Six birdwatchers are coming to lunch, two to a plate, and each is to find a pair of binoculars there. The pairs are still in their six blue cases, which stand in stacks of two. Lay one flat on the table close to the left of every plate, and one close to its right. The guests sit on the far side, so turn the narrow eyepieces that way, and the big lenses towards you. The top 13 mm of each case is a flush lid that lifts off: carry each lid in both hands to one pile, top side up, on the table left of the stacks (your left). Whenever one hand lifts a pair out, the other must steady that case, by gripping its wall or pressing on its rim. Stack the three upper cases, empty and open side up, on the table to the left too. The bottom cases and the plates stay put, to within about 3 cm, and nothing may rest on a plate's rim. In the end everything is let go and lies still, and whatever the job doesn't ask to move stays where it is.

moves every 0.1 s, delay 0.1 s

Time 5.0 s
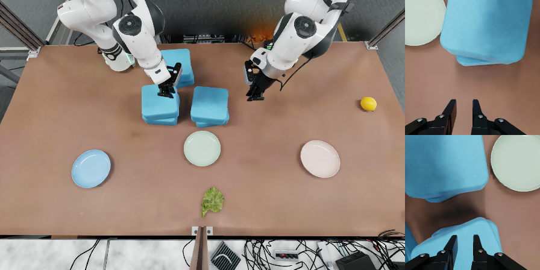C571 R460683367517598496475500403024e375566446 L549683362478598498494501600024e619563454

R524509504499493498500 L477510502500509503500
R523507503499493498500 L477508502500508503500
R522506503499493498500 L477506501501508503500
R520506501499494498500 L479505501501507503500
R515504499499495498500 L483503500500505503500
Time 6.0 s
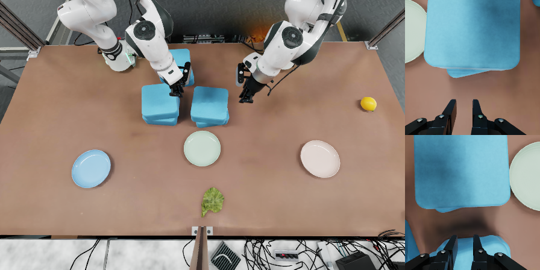C571 R469689372520598498485501401024e378567441 L543689363477597502508500600024e616564448

R512503497499496499500 L485502500501503503500
R510501496499497499500 L487500500501502503500
R508500496498498499500 L488499499500502503500
R507499496 L489498500
R506499496 L490498500
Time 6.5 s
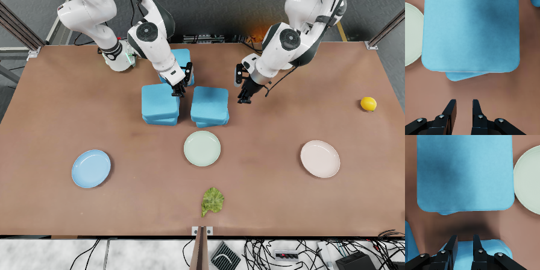C571 R471690372520598499487501401024e379568440 L541690363476597502510500599024e615564447

R506499496 L490498500
R505499497 L492499500
R504500497 L494499500
R502500498 L497500499
hold
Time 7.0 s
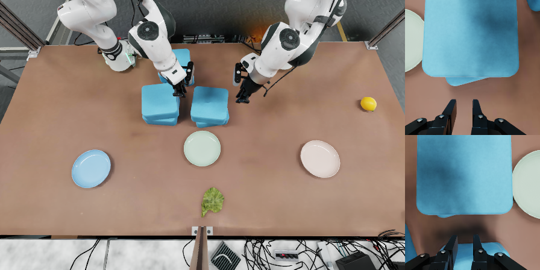C571 R473689371521598497488500401024e380568440 L539690364474597503512500599024e615564446

hold
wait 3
R499505500 L501506501
R498511501 L501511501
R498522503 L501523502
R497532505 L501533504
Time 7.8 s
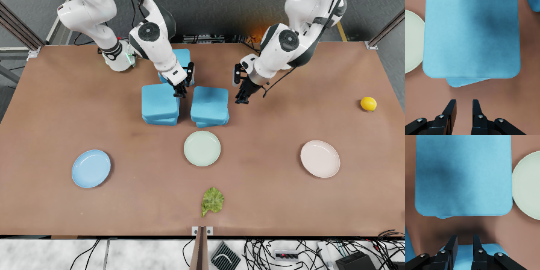C571 R473690371521598497489500401024e380568438 L538691363474596503512501599024e614565445

R496539507 L500539506
R495539508 L500539507
R495531508 L500531507
R498524507500502500500 L498524506
R501517506 L496518506
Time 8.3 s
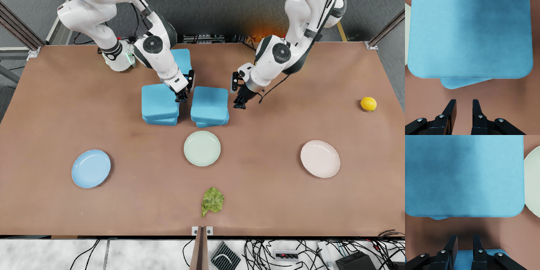C571 R473703372521598498490500401024e383571432 L538703363474596503512500599024e609567438

R501512506 L495512506
R504508505500503501500 L493507506
R505505504500503501500 L492503505
R507503503500503501500 L490501505
R509501501 L490500504
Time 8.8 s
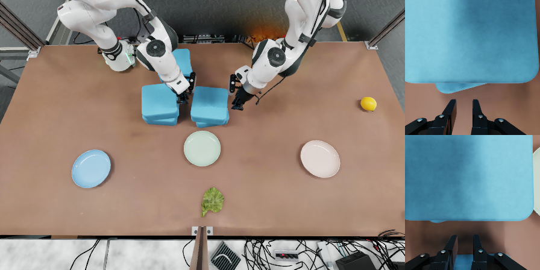C571 R474706373521598498490500401024e385573430 L536708365474597503512500599024e607568435

R510501500 L489500503
R510501500 L488500503
R507502500 L491501502
R503502500 L493501502
L496501501
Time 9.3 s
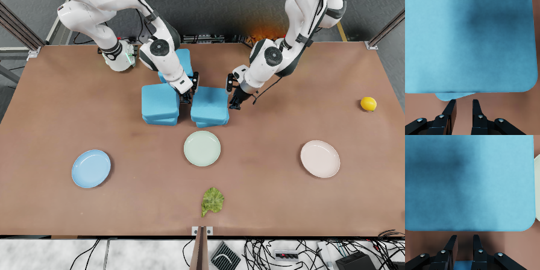C571 R478706373521598497490499401024e386573429 L533708365474596503513501599024e606568435

L498500501
L498500502
L498499502
L499500502
hold
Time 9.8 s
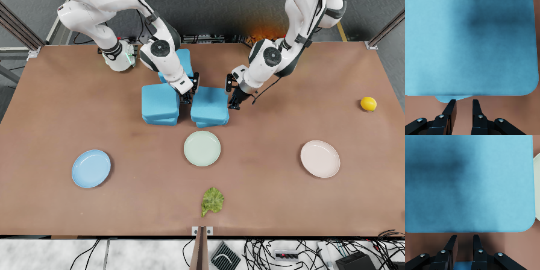C571 R478707372521598497488500401024e387574428 L532708365473596503512500599024e606569434

hold
hold
L502500500
L502500500
hold
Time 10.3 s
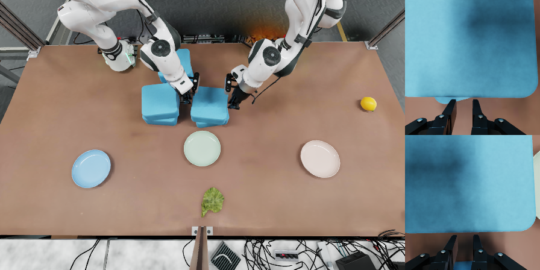C571 R478707373521598497487500401024e387574429 L532708366473596503511500599024e606569435

R504499500 L498499500
R509499499 L493499501
R513499499 L489499502
R515500499 L486499502
R514502498 L485500501
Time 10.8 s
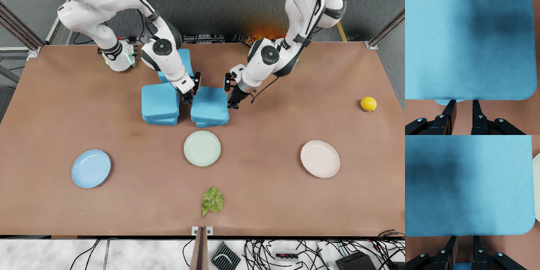C571 R479706372520598497487499401024e387574428 L531708366474597502512501599024e606569435

R517502498 L484500501
R518501498 L483500501
R519501498 L482500501
R519495498500500497500 L481494501
R520490498500500496500 L481489501
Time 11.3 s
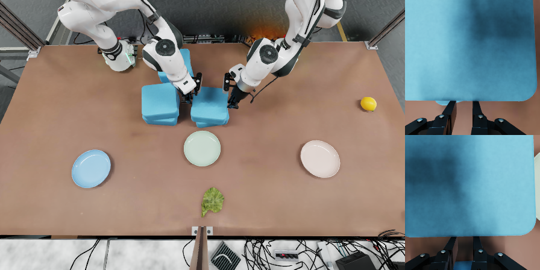C571 R479706372517598498487500401024e388574428 L531707366475597502511501599024e606569435

R524480498500500496500 L483479501
R528470499499501496500 L485469502
R540467501499502494500 L496467502501502501500
R552466504498503493500 L506466503501503502500
R564470507497504492500 L518470505500505502500
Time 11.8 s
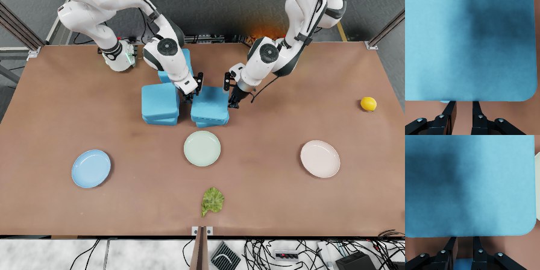C571 R480703372515599499487501401024e389574428 L532705366477597503512500599024e607568436

R572475511497504491500 L525476508500506502500
R576482512498504491500 L529481510499506503500
R577489512499504491500 L530484511499506503500
R577495510500504492500 L529484511500506504500
R576498509500504492500 L529484511500506504500
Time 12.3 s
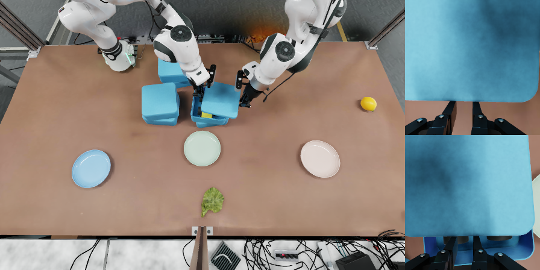C571 R496697376519598495480499402024e393576429 L547702365480598504518499598024e613565442

R576498508500504492500 L528483510500506505500
R575497508499504492500 L527483511500505505500
R575496508499504492500 L527483511500505505500
R575494508499504492500 L526484512500505505500
R575494507499504492500 L526484513500506505500
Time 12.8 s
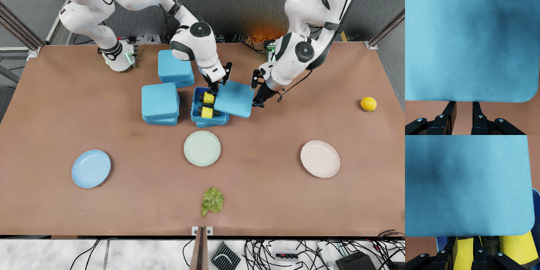C571 R514697379521598493474499404024e402582426 L564702366481598505524499597024e618564447

R575493507499504491500 L526485513500506505500
R574494507499504491500 L526485514501506505500
R574494506499504491500 L526486514501506504500
R571498506499503491500 L525490515501506504500
R568501505499503491500 L524494515500507503500
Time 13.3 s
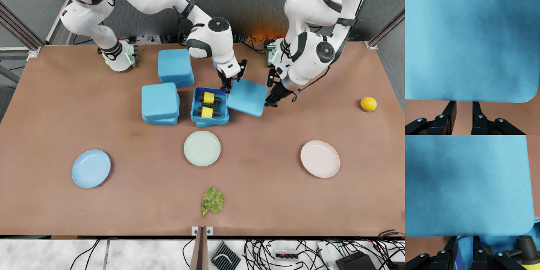C571 R531697383522597491467498406024e412590425 L580702366481598507529499596024e622563451

R563509505499502491500 L520503516500506503500
R559516504499502492500 L518509515500506503500
R554524503499502492500 L514518514500505503500
R550529501499501492500 L511526513500504503500
R548532499499501492500 L510534512501504503500
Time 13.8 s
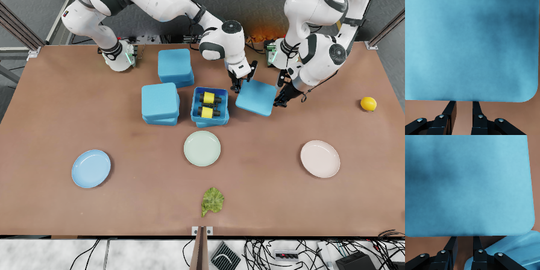C571 R544705386524597489464499407024e421600425 L593707368481598507534500594024e624563451

R547533498498501491500 L509539510502503503500
R546532497498501491500 L508542509502502503500
R545531497498502491500 L508543509502502503500
R541528497498501491500 L505541509502502503500
R537524497498501492500 L503538508502502503500
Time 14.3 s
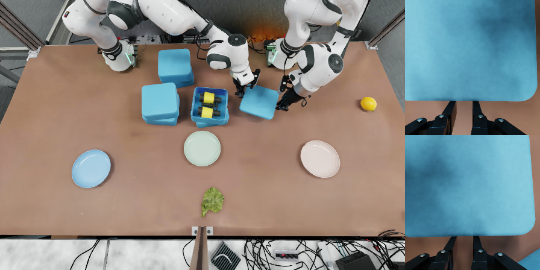C571 R552720388525596488463498407024e429613425 L601720369481598506536501593024e621565441

R531519495499501492500 L497532507502502503500
R526515494499501492500 L493527505502502503500
R522512493499501493500 L489523504502501503500
R519511492499501493500 L486522504502501503500
R515509495498500494500 L488518502501501503500
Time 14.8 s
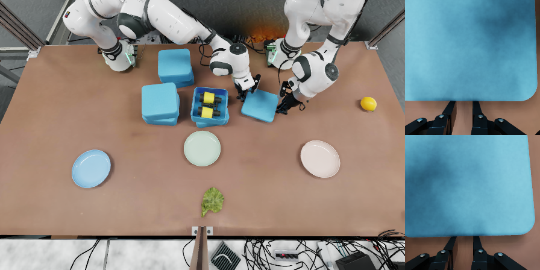C571 R556731389526596488462499407024e433623426 L605731370481598507536500593024e617569429

R511508497498500493500 L492515501501502503500
R505504500499500493500 L498510499501501503500
R498502503499500494500 L504505497501501503500
R491495506499500495500 L509498495501501503500
R484489508500500497500 L513492493501500503500
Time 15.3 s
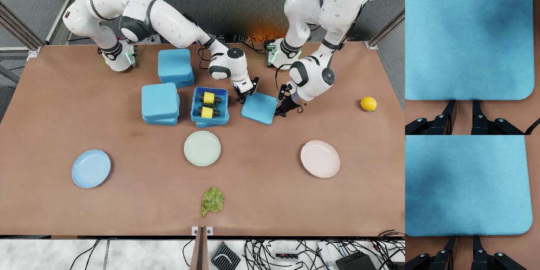C571 R557736389529595487462499408024e433625425 L606736369482598508537500593024e615571424

R480473509 L514478494501501503500
R478459510 L514465496501501503500
R480461507 L508466499501500504500
R482470506 L502471502500499504500
R483483505 L499480505500499504500
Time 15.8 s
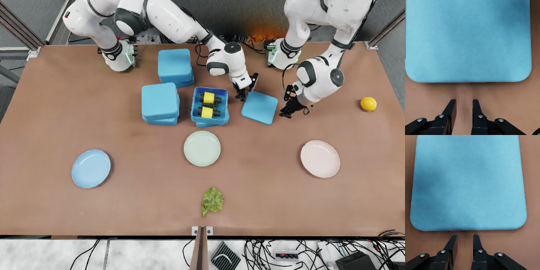C571 R556729390532594486462499408024e432619426 L610731365482598508538499592024e618570426

R484492505 L499488509
R487496505 L500492510
R489495504 L501493510
R491494505 L501492507
R491497506 L501493505
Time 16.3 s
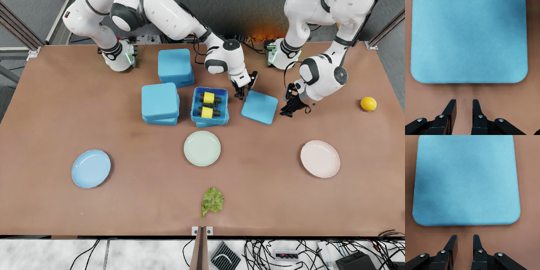C571 R554726390531594486462499408024e430615426 L610728366480598509538499593024e619568429

R493501507 L501494502
R495504506 L500497501
R499505503
R501504501
R503502499 L500503499
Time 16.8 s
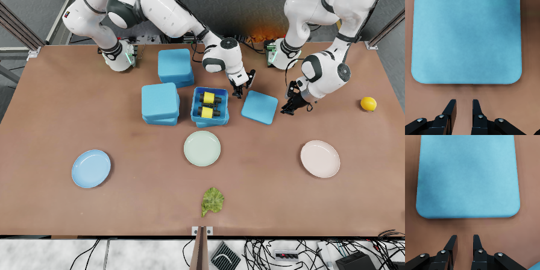C571 R551725391531594487462500407024e428612426 L610726368479597508537500593024e621567432

R503501499 L500503499
R504501499 L500503499
R504501499 L500503499
R504501499 L500503499
R504501499 L500503499
R504501499 L500503499
R504501499 L500503499
R503501499 L500503499
R503502500 L500502498
R502502500 L500502498
R502503500 L500501497
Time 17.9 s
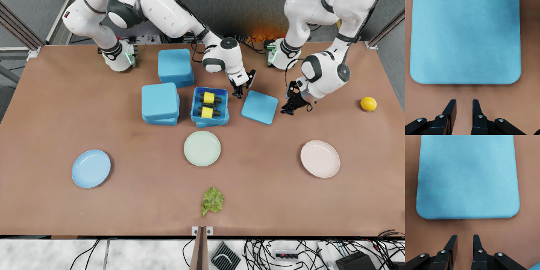C571 R551725391531594487462500408024e428612426 L610727368479597509537500593024e620567432

R501502500 L500500497
L499500497
L499500498
hold
hold
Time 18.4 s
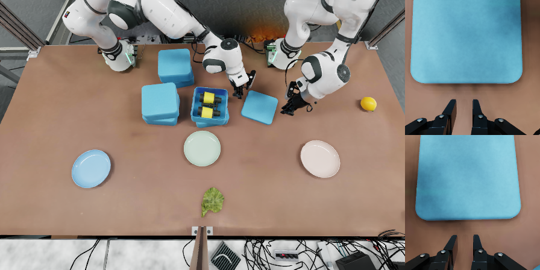C571 R552726391532594487462500408024e429612426 L610727367479597509537500593024e620567432

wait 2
R495489501 L494496500
R491478501500498501500 L489493501500499500500
R486465501500497501500 L483488501
R480453502500496501500 L478483502500496500500
R472446502500495502500 L475479503500495500500
R471458504500495503500 L481480504499496501500
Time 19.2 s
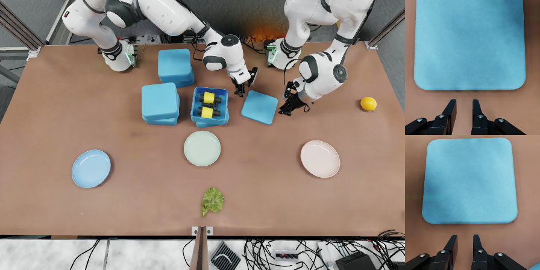C571 R553718391533593488463501407024e427609426 L606726367480598509537499593024e619567432

R466459506500495504500 L480478506499496501500
R465460507500495504500 L479477508500496502500
R464458507500495503500 L477477510500495501500
R459455506500495503500 L472476511500495501500
R454455506500494503500 L468475512500495501500
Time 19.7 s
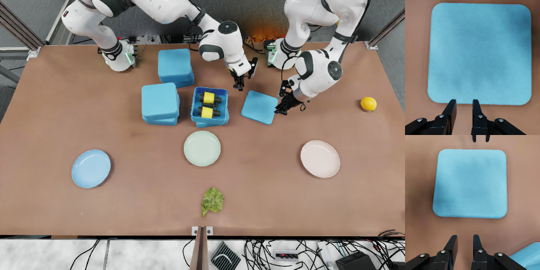C571 R548703391533594490468501405024e420599426 L598722366480598507535500594024e619566436

R456464506500495503500 L473478513501495502500
R450471506499495503500 L472478513501495502500
R446477506499495504500 L470478513501494501500
R439486506499495504500 L465478513500494501500
R434491505499495503500 L461477512500494501500
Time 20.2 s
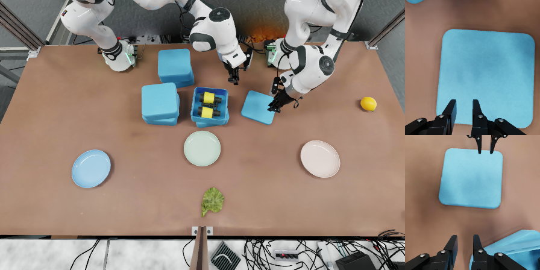C571 R539691391533594492473501404024e410588427 L587717367479597507530500595024e619565440

R430495505499495503500 L460476511500494501500
R429498504498496502500 L461476510500494501500
R429499504498496501500 L461476508500494501500
R430499504498496501500 L462477508501494501500
R430499503498496501500 L462478508501494501500
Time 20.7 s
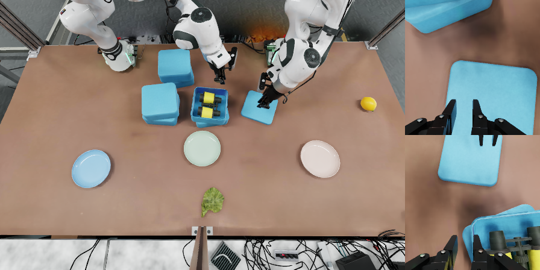C571 R521691392531595496479502402024e399579430 L571712369478597505525501597024e617564444

R431498502497496501500 L462479507501493500500
R431498500497496501500 L462479507501493500500
R431498500496496501500 L461480507501494500500
R432498499496496501500 L462481507501494500500
R432498498496497501500 L462483506501494500500
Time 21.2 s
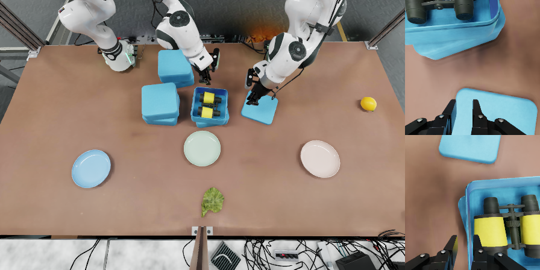C571 R502692392531595499485503401024e389572436 L555707371477597504520501598024e615564445

R432498497496497501500 L462484506501494500500
R432498497496497501500 L462486505501494500500
R432498496496497501500 L461488504501494500500
R432498495496497501500 L461490503502493500500
R432498494496497502500 L460492502502493499500
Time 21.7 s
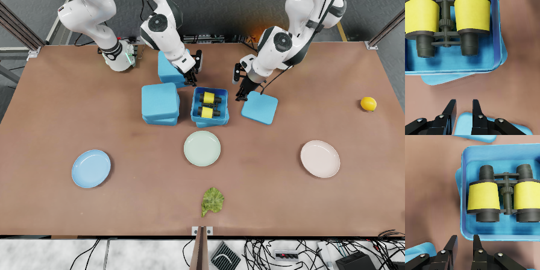C571 R484693391530595501490504401024e381568443 L540701374475597502514502599024e613565446

R432498493496497502500 L459493502502494499500
R432497493496497502500 L459494502502494499500
R432497493497497502500 L458494502502494499500
R432497494497497502500 L459494501502494499500
R433496495498497502500 L459493501502493500500
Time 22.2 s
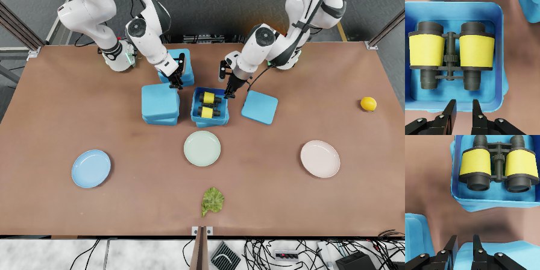C571 R466695387530596501495502400024e375565450 L524699375475597501509501600024e609566443

R434496495498497502500 L459493501502493500500
R435496495498497501500 L459494501501493499500
R436496495498497501500 L459494500501494499500
R436497495498497501500 L458495500501494499500
R437497495498497501500 L458496500502494499500
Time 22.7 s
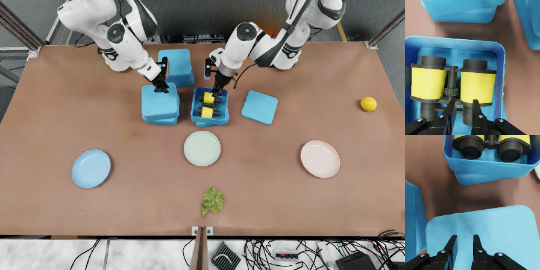C571 R447696382528596501500501400024e369564455 L508696377474597499503502600024e603568439

R438497495499497501500 L458496500502493499500
R439497495499497501500 L458496499502493499500
R439497494499496501500 L458496499501494499500
R439498494498496501500 L458497499501494499500
R439498494498496501500 L458498498501494499500
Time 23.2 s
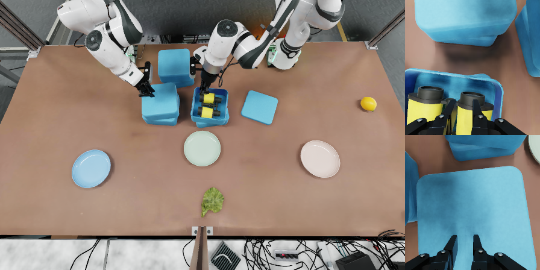C571 R429697377528596503505501400024e365564458 L492695379474596499498501600024e596572434

R439499495498496502500 L458501498501493499500
R439499495499495503500 L459504497501493499500
R443501495499495503500 L461509496501493499500
R446504496499495502500 L464512494500494499500
R457512499499496502500 L473520492500495498500
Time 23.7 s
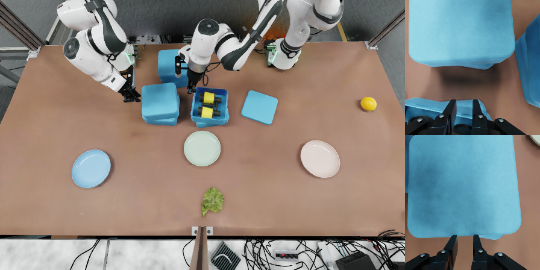C571 R411698371528596503509501400024e363564457 L477697381473596498492500600024e588577430

R467521502499497502500 L481525491500495498500
R480527506500498503500 L488526490500496498500
R490531506499499503500 L492524489499496499500
R494525505 L495514489498497500500
R502519506 L493506489498497500500
